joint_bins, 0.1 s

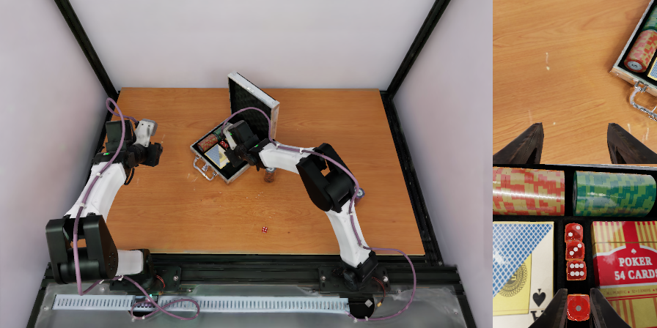R joints 42 127 87 -8 5 -5, 436 58 41, 55 38 -74, 66 -75 11, 14. L joints 6 76 52 -23 12 15, 367 306 153, 68 -15 -72, -23 -97 -2, 46. Camera -178 1 952, 52 1 -85, 0 -100 -1

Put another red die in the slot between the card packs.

128 129 130 128 129 128 0 128 128 128 128 128 128 132
